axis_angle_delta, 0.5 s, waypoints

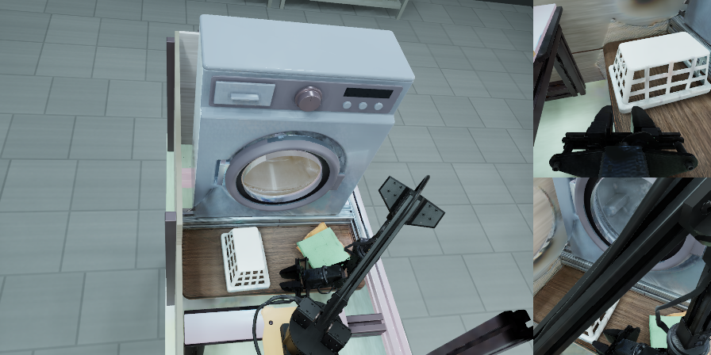R 154 1 40, 12 84 -52, 98 -18 -6, 19. Camera -201 250 915, 58 -22 -79, -13 -98 18

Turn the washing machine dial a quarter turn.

position: 0.3 -0.3 2.7; rotation: -0.86 -0.41 0.29 6.9; gripper: 2.0
